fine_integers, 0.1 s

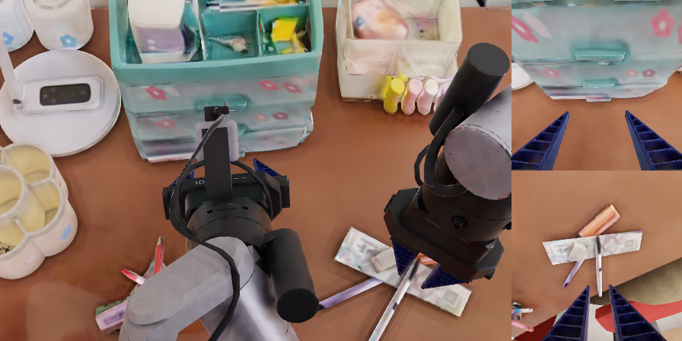R 362 -170 91, -5 10 -99, -62 -78 -5, 27. L 520 33 96, 82 -1 -58, -1 -100 1, 75. Camera 143 38 859, 43 -5 -90, -11 -99 0
36248,-17014,9096,-28926,9986,1291,2748,52050,3341,9558,27798,-55,14402,7524

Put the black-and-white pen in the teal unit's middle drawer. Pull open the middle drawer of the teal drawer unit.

35120,-15818,7435,-28877,10456,2351,2690,52238,2918,8989,27748,-56,14710,7460
